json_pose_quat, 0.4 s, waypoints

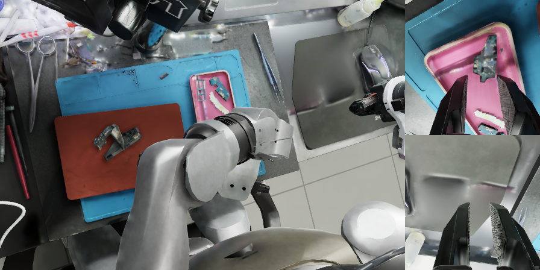R 123 -366 90, 0 -1 -100, -8 100 -1, 17. L 141 -125 18, 0 0 -100, 54 84 0, 27. Camera 210 140 702, -6 -33 -94, -34 -88 33
{"right": {"position": [0.123, -0.366, 0.090], "rotation": [0.001, 0.039, -0.999, 0.004], "gripper": 0.017}, "left": {"position": [0.141, -0.125, 0.018], "rotation": [0.001, 0.283, 0.959, 0.002], "gripper": 0.027}}

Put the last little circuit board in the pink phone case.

{"right": {"rotation": [0.000, 0.039, -0.999, 0.004], "gripper": 0.016}, "left": {"position": [0.141, -0.125, 0.035], "gripper": 0.026}}
